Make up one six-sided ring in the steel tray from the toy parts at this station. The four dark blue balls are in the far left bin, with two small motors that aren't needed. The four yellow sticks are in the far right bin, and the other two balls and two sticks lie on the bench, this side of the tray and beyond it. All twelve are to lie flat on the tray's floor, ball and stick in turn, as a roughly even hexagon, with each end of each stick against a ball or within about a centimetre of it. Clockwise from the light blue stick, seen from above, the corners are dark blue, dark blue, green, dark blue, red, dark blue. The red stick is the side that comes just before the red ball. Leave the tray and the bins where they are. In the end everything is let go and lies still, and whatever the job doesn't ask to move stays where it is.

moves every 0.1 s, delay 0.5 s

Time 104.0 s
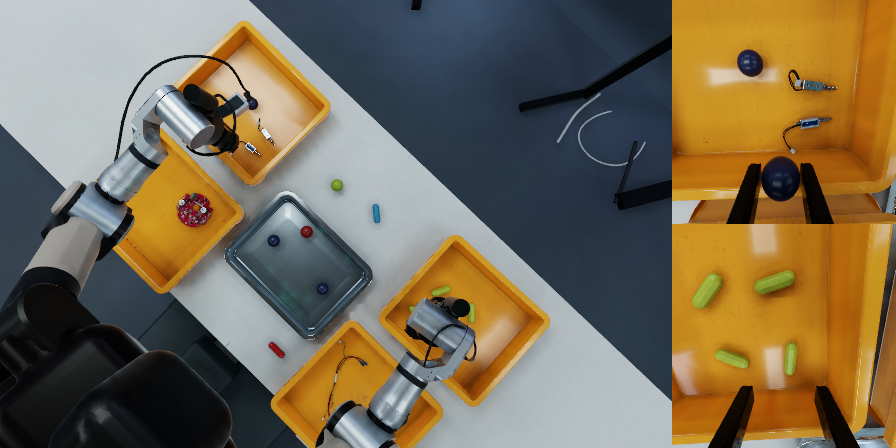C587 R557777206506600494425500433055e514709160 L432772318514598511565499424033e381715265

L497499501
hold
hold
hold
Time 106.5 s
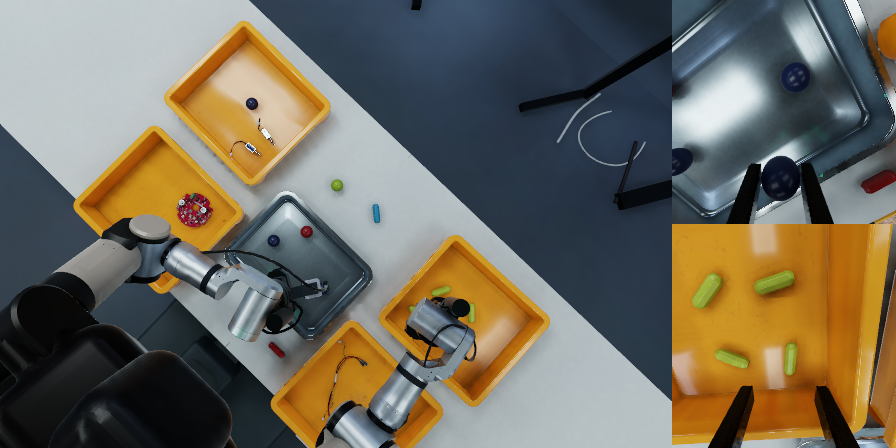C587 R557777206506600494425500433055e514709160 L470783220516599502517499402033e404724248

hold
R500506501 L500503500
R501511501 L499507500
R500514502 L499509500
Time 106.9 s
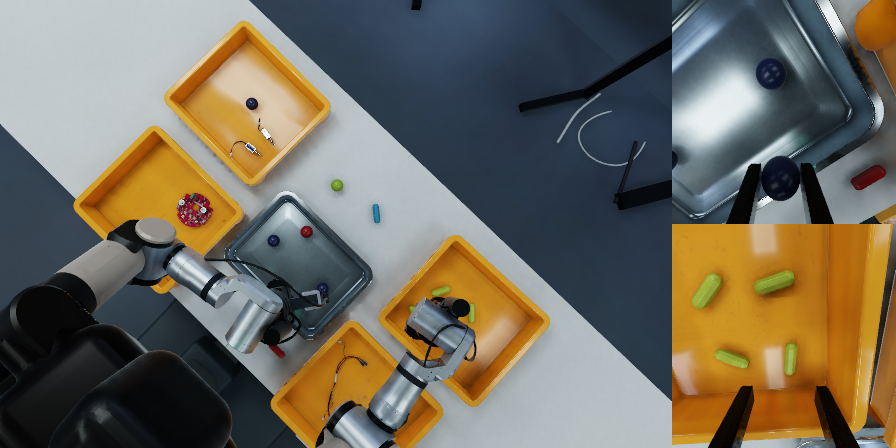C587 R557777206506600494425500433055e514709160 L470783216517599502514499401033e405724247

R500513502 L499510500
R499514502 L499510501e501496507
R500514502 L499509500e502496507
R500513502500498500500 L499508502
R500513501 L499509501
R499514501 L499510501
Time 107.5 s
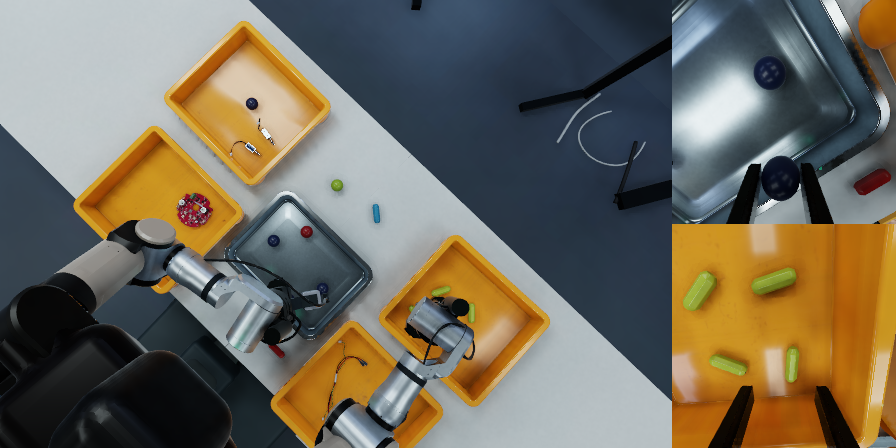C587 R557782206506600494425500434055e513709161 L470785216517599502514500401033e405724247

R499514501 L499510500
R500513501 L500509499
R500513501 L500509499
R499509501 L500507500e501498503
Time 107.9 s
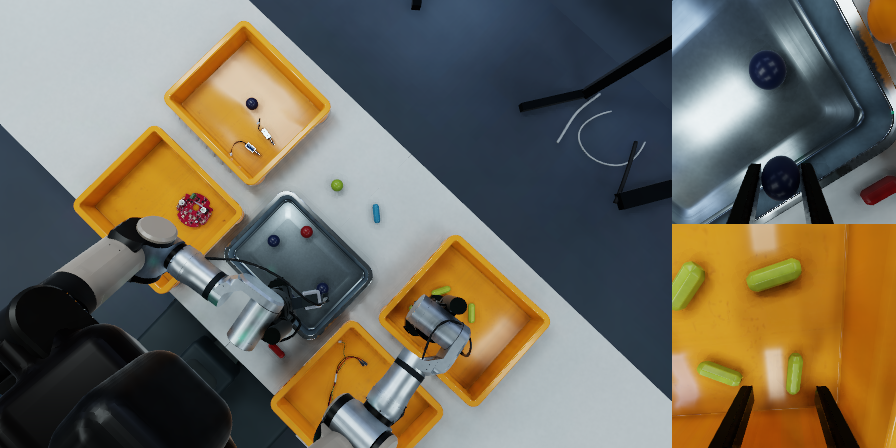C587 R558787206506600494426500433055e512708164 L470788216517599502514499401033e405723248

R499505501 L499506500e502497504
R500502501500500500460 L500503501500500500514
R499501501500500500460 L499501501500500500511
R499500502500499500468 L500500501500500500507
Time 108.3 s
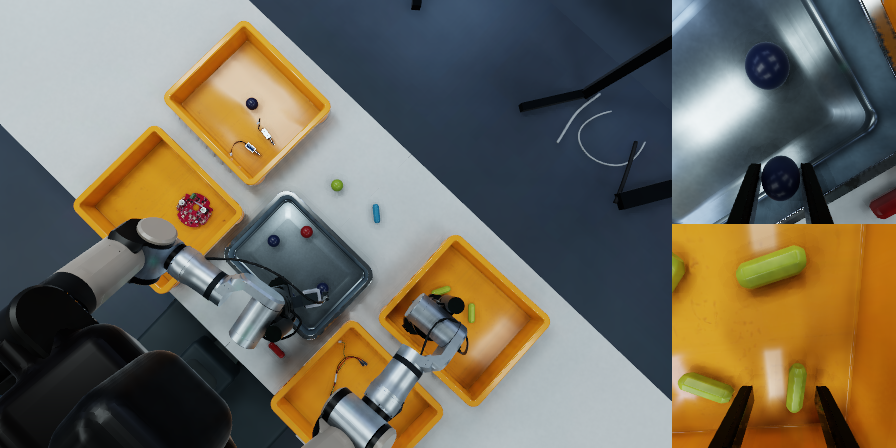C587 R558793206506600494426500433055e512708167 L470792216517599502514500401033e405724247

R499500502500499500488
R499501501500500500493
R499501501500500500493
R499500501500500500493
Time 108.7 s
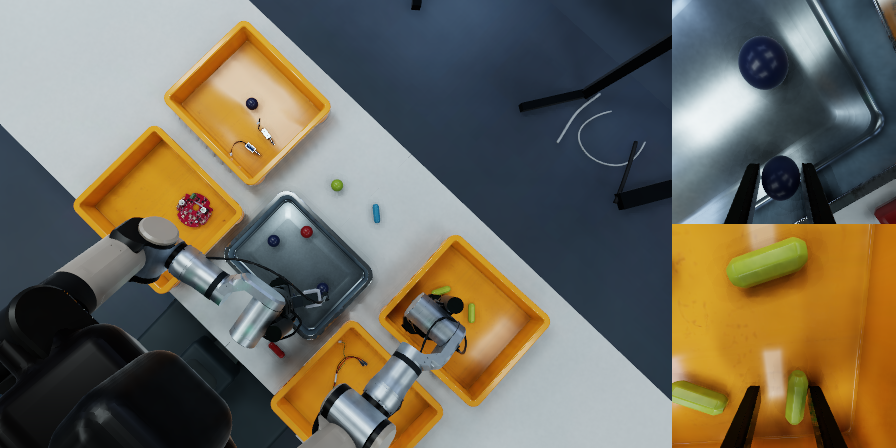C587 R558795206505600494426500433032e512707169 L470794216517599502514499401039e406723248

R499491501 L499492500
R499483501 L499483500
R495470501500496499490 L504469507500498498500
R487461502500492500490 L507460514500496496500
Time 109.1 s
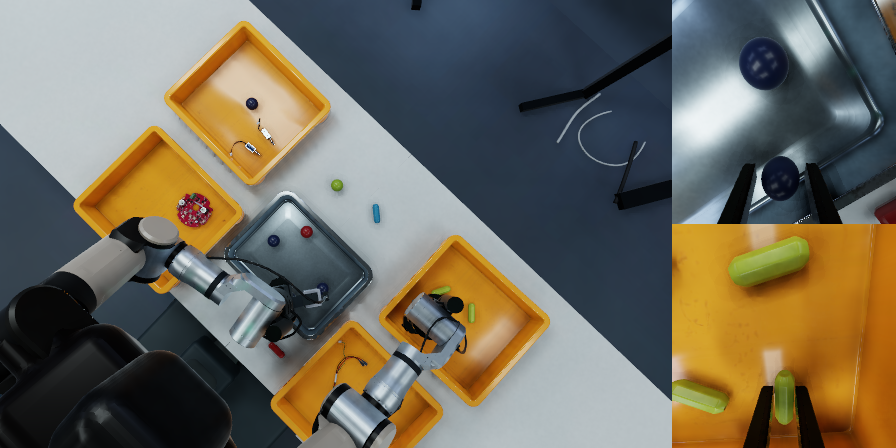C587 R558795206506600494426500433017e512707169 L470794216517599502514499401042e406723248

R476463504500488500490 L512461525501494495509
R468468504500486499490 L514466532501493494509
R468475504500486500490 L513473532502493494506e500485522
R473479503500488500490 L511478528501495495500e501485520
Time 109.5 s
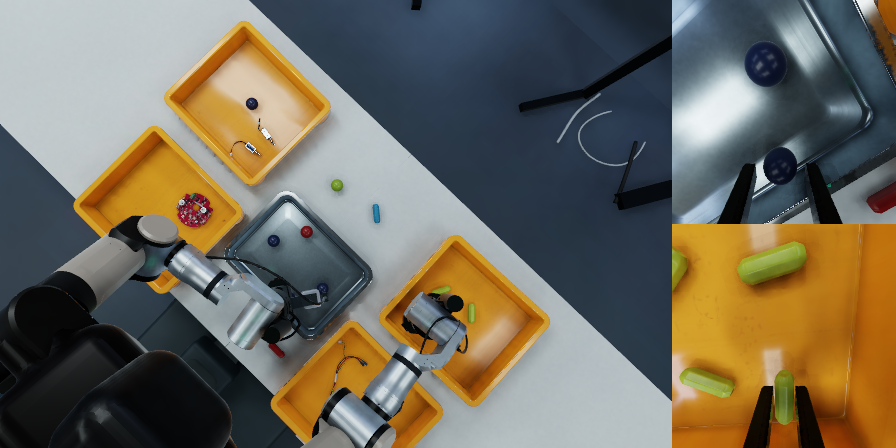C587 R556790207506600493427500432017e512708165 L469789216517599502514499401042e406722250

R486488501500494500490e505498490 L507487516501498497500
R496497499e506496494 L503495506
R503499498
hold
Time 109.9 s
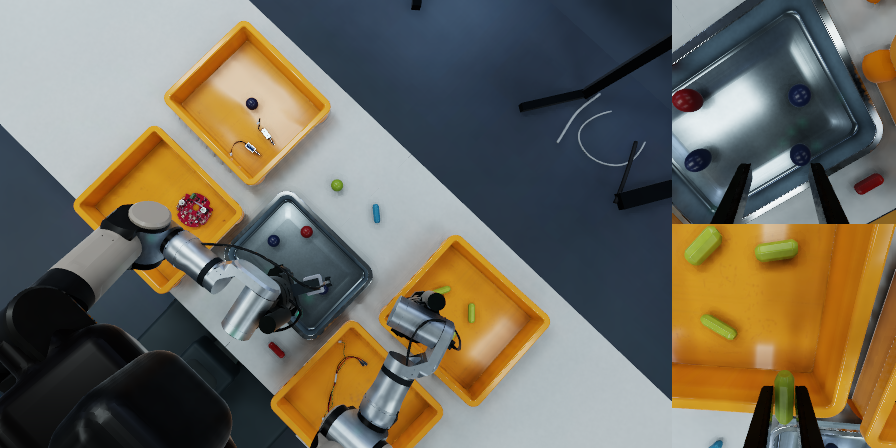C587 R544774209507600495441500419017e511713156 L474773228524597505525499403051e405718257

hold
L503501503e501500500
L511506512500497499500e502498501
L521511526500494497500e504496503
